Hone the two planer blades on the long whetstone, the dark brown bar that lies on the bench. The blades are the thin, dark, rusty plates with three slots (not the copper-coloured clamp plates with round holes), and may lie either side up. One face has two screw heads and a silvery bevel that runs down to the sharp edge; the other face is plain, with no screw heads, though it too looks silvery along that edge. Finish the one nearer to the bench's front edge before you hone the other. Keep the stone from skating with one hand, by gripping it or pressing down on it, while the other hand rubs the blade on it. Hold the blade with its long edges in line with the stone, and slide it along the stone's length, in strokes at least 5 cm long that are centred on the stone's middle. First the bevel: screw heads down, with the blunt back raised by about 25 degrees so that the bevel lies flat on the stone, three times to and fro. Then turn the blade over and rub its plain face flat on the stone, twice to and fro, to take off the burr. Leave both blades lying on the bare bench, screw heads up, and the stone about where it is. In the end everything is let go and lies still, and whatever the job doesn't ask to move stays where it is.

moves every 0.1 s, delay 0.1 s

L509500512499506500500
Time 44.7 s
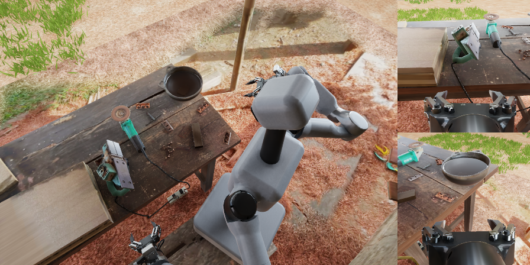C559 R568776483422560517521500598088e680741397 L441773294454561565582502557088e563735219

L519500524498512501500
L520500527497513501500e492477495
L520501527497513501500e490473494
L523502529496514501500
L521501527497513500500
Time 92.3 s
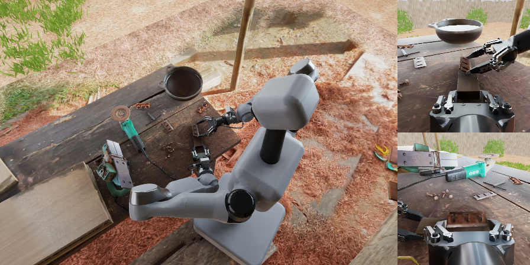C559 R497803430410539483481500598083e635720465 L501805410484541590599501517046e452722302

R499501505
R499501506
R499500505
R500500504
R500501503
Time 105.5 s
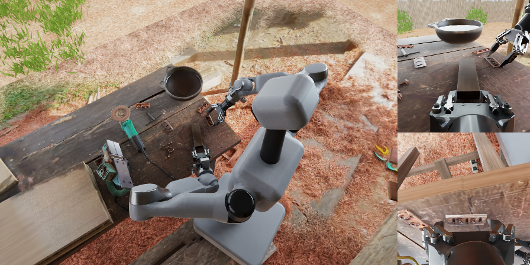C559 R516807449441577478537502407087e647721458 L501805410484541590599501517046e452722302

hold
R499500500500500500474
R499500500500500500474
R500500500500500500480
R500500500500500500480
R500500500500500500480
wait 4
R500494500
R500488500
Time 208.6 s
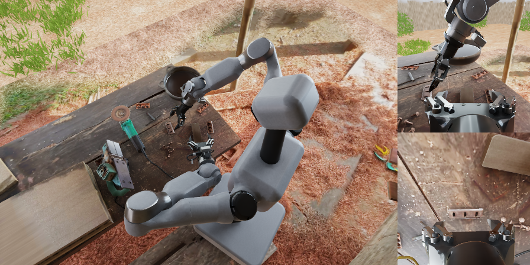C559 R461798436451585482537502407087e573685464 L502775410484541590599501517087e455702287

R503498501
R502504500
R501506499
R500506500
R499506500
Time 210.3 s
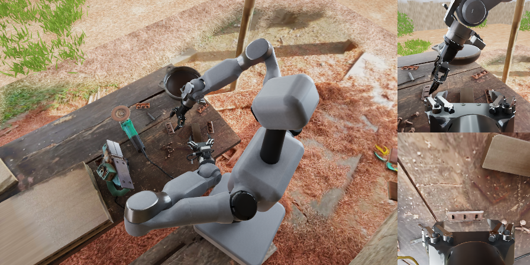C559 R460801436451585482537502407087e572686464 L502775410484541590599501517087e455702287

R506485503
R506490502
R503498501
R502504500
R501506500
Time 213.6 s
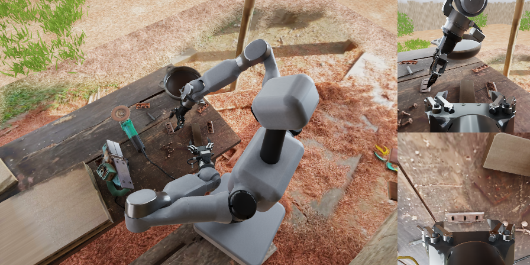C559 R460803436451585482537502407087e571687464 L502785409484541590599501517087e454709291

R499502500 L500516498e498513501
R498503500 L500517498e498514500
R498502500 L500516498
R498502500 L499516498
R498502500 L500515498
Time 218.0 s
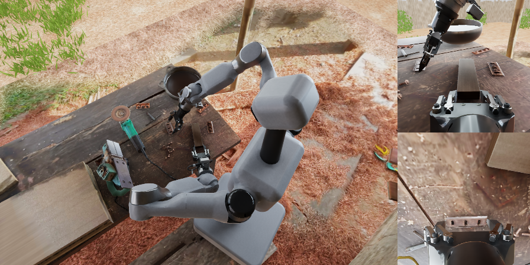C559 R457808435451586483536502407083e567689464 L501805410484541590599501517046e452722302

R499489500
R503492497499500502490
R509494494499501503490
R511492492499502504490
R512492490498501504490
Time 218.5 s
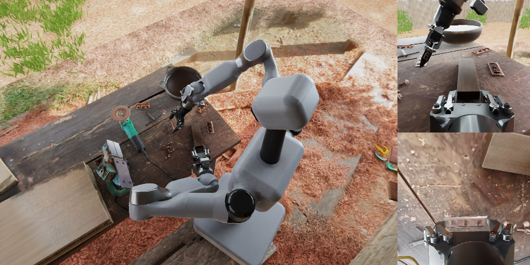C559 R459804435449584483535502406083e571688464 L501805410484541590599501517046e452722302

R511492491498501504490
R511493493499502504490
R508494493499501503490
R509495492499501503490
R510494493499501504490
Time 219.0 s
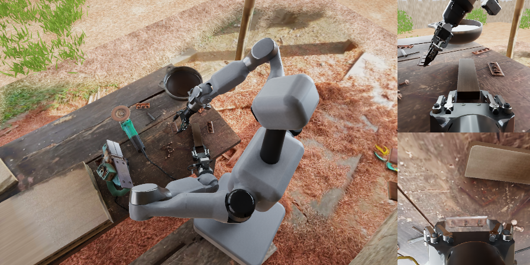C559 R465800431443580483532503405083e581688467 L501805410484541590599501517046e452722302

R513494491499501504490
R512494492499502504490
R512494491499502504490
R512494491499501504490
R510495492499501503490
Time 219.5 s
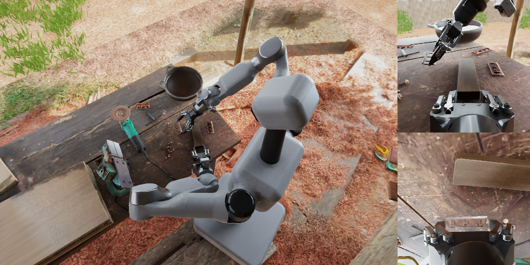C559 R471798429438576484529503404083e589689468 L501805410484541590599501517046e452722302

R509496493498501503490
R511496492498501504490
R513497493499502504490
R513496491499502504490
R512496490499502504490
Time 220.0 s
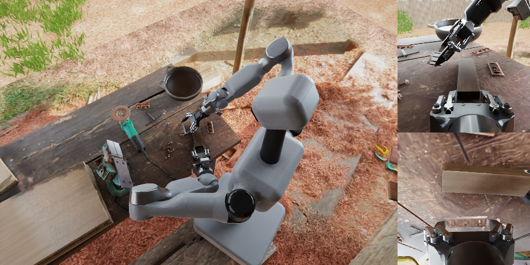C559 R477796426433572484526503404083e597691470 L501805410484541590599501517046e452722302

R512496491498501505490
R510497492498501504490
R510498493499502503490
R511497492499501504490
R513498491498501504490
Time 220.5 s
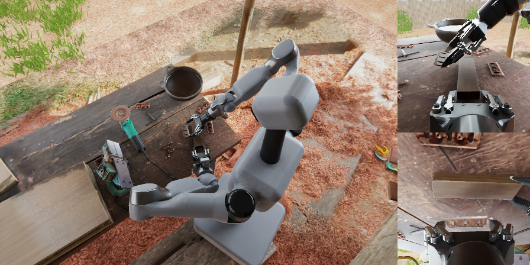C559 R482795423428567485523503403083e606695470 L501805410484541590599501517046e452722302

R513499492499502504490
R513499491499502504490
R513499490498502504490
R510499493498502503490
R510501493499501503490
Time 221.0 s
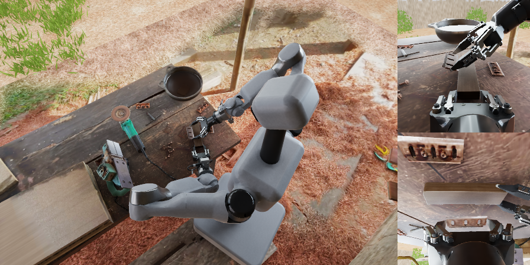C559 R489794419423562486520502402083e615701470 L501805410484541590599501517046e452722302

R510502493499501504490
R511503492498502503490
R510503493498502503490
R509502494499501503490
R509503495499501502490
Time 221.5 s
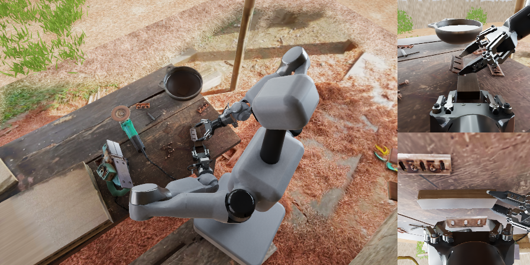C559 R493795417419557487518502402083e621705469 L501805410484541590599501517046e452722302

R507502495499501502490
R507501495499501502490
R506501495499501502490
R505501496
R503503497
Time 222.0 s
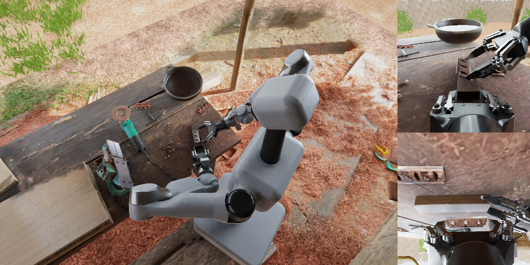C559 R497796415417554488516502401083e624708469 L501805410484541590599501517046e452722302

R501504499
R500505499
R500505501
R499504501
R499504501
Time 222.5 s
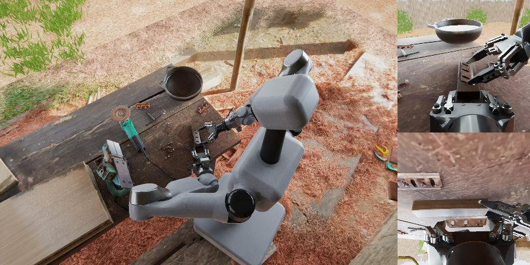C559 R498798415417554487516501401083e623708469 L501805410484541590599501517046e452722302

R499504501
R499505501
R499503501
R499503501
R499503501
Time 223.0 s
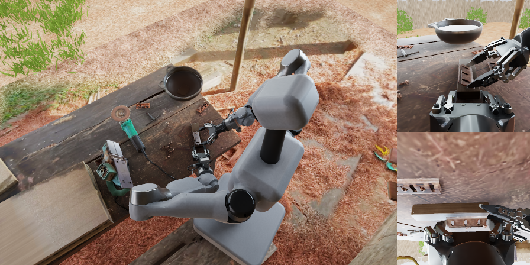C559 R498800415417554487516501401083e621708470 L501805410484541590599501517046e452722302

R499504501
R499502501
R500502501
R500502501
R500502501
R500502501
R500502501
R500502501
R500502502
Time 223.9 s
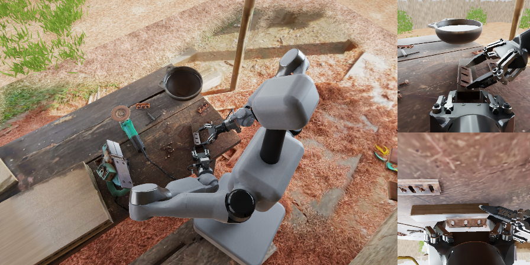C559 R497800415417554487516502401083e620708470 L501805410484541590599501517046e452722302

R500502502
R500502502
R501502501
R501502501
R501502501
R500501507
R499500512
R498501517500501500490
R498501518
R498500518
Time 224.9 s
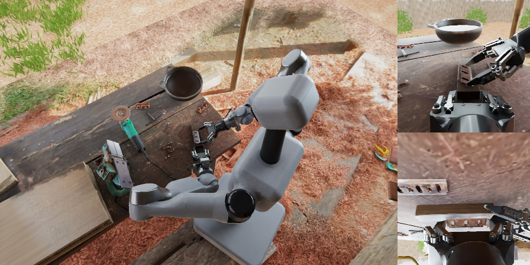C559 R497800418417554486517501401083e623708469 L501805410484541590599501517046e452722302

R497501518500501501490
R497500518
R498500518
R498500518
R497500517
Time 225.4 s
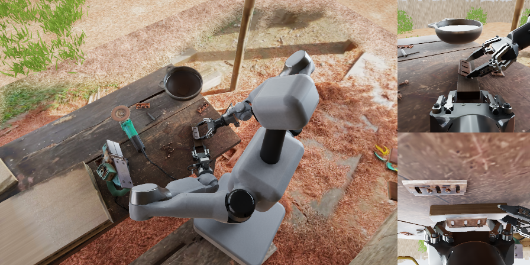C559 R496800424416553486517501401083e627709468 L501805410484541590599501517046e452722302

R497500517
R498500517
R499500507501502501490
R501500496
R502500486
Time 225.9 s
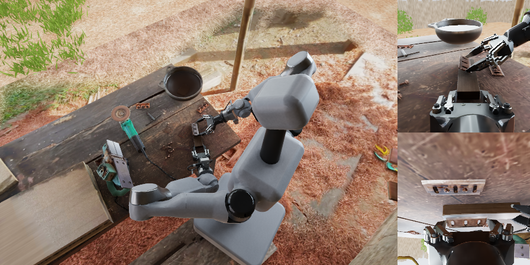C559 R495800430416552488515502401083e628710468 L501805410484541590599501517046e452722302

R503501481
R504501479
R504500480
R504500479499498500490
R504500480
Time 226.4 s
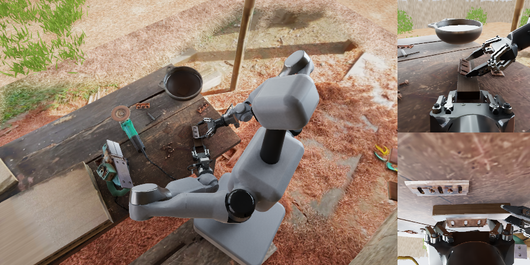C559 R496800424415552489514502401083e625709469 L501805410484541590599501517046e452722302

R503500481
R503500480
R503500480499499501490
R504500480
R502500491
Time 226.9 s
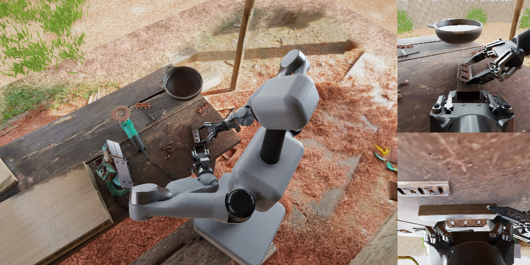C559 R497800417414551489514503401083e621709470 L501805410484541590599501517046e452722302

R501500501
R499500510
R498500515
R498500513
R498500512
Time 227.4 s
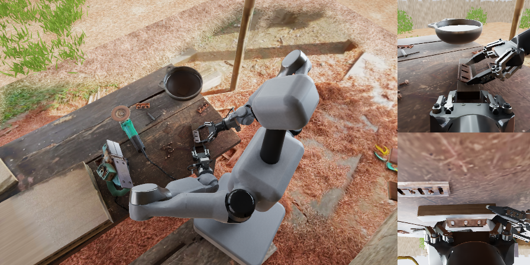C559 R497800419415551487516501401083e623709469 L501805410484541590599501517046e452722302

R499500511
R499500512
R498500511500500501490
R498500511
R498500512
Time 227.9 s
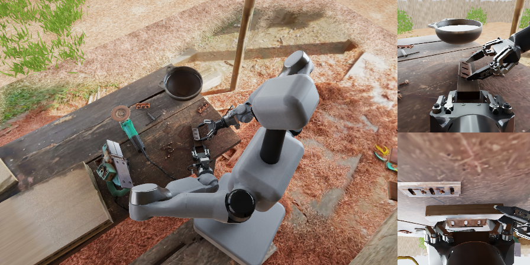C559 R496800422415550486517501401083e626710469 L501805410484541590599501517046e452722302

R499500510
R499500509
R499500508
R499500508
R499500508
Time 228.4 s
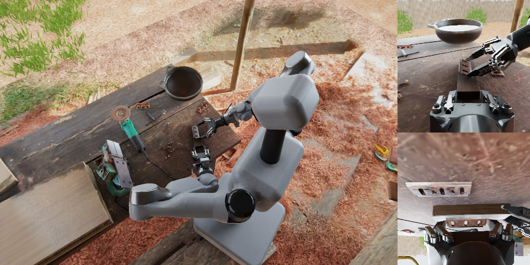C559 R496800426415550486517501401083e627710468 L501805410484541590599501517046e452722302

R499500508
R499500507
R499500507
R499500508
R499500509
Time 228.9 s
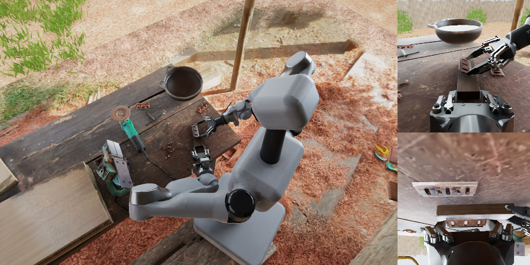C559 R495801427415550486517501401083e628710468 L501805410484541590599501517046e452722302

R499500508
R499500508
R499500507
R499500506
R500500504
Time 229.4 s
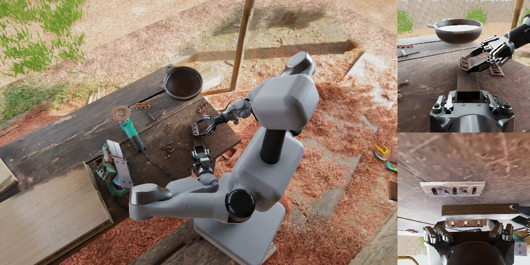C559 R495801430415550486517501401083e629710468 L501805410484541590599501517046e452722302

R500500504
R500500503
R500500502
R500500502
R500500503
R499500503
R499500502
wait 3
R501500496500501501490
R502500490
R503500483
R503500479
